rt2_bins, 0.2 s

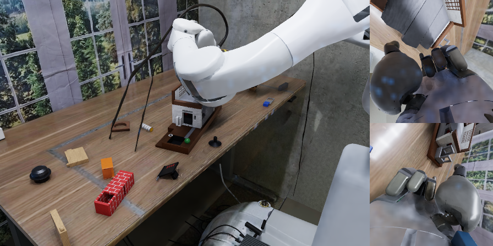R 464 -273 136, 20 94 -27, -28 32 91, 63, tips -77 -124 231, -77 -202 231, -38 -144 129, -10 -143 128, 2 -156 117. L 422 -11 135, 25 8 -97, 23 -97 -2, 63, tips -73 127 224, -72 203 225, -30 148 125, -9 148 127, 6 160 114. Camera -58 863 550, 51 -71 -48, -81 -58 0

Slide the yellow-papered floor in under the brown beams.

0 130 114 127 118 124 129 108 129 126 128 129 130 128 128 128 128 128 128 128 128 128 128 127 132 136 128 130 135 79 128 128 128 128 128 128 128 128 128 128 128 128 128 128 128
